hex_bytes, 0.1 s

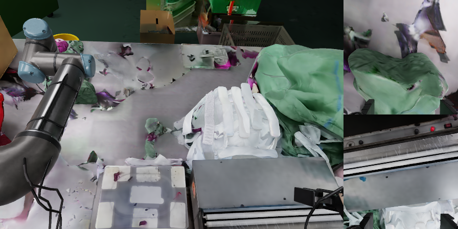R 357 480 186, 7 88 47, -99 1 12, 88. L -428 717 764, -14 94 31, -92 0 -40, 87. Camera 902, 6 77 63, 100 -8 0

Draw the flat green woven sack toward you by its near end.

800800800800800800000800800800800800800018
